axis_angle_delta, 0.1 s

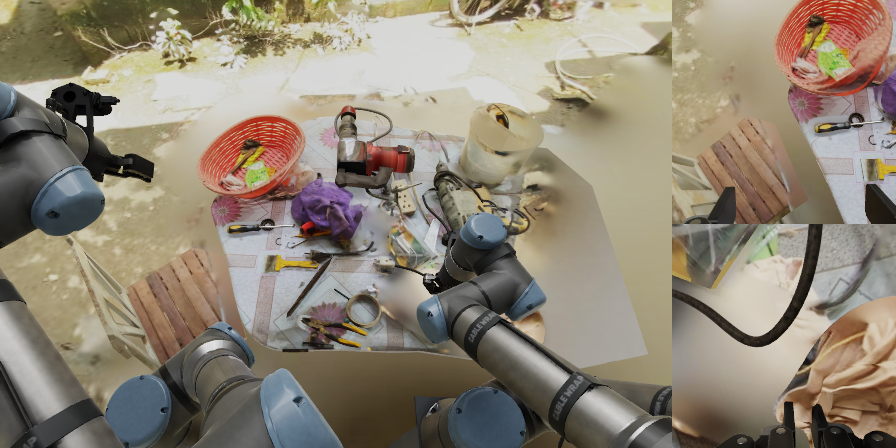R 301 -302 71, 0 1 -100, -21 -98 -1, 15. L 370 366 417, 45 -1 -89, 1 -100 1, 87. Camera -105 -34 973, 57 0 -82, 3 -100 1

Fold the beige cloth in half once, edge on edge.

right position: -0.3 -1.5 3.1; rotation: 0.97 -0.23 0.00 14.3; gripper: 0.0
